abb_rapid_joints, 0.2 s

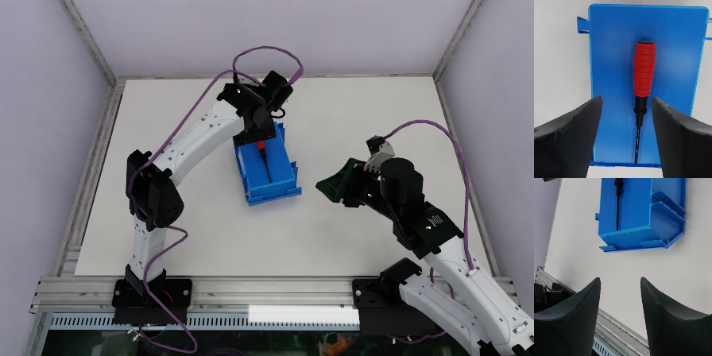R joints 30 38 38 -24 -10 42, 201 -130 224, 70 60 -39, 25 -71 -66, 36. L joints -42 117 116 -69 -28 -52, 370 44 176, 54 15 -83, 25 -97 -1, 44. Camera -177 -11 942, 48 2 -88, 1 -100 -2
T_ROB_R: MoveAbsJ [30.2,38.0,38.3,-23.6,-9.7,41.5], vmax, fine, tool0;
T_ROB_R: g_MoveTo 36.1;
T_ROB_L: MoveAbsJ [-42.5,117.0,116.2,-69.3,-28.2,-51.7], vmax, fine, tool0;
T_ROB_L: g_MoveTo 44.1;

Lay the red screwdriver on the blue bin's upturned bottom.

T_ROB_R: g_MoveTo 35.7;
T_ROB_L: MoveAbsJ [-43.8,102.0,102.0,-70.9,-29.1,-52.6], vmax, fine, tool0;
T_ROB_L: g_MoveTo 43.9;
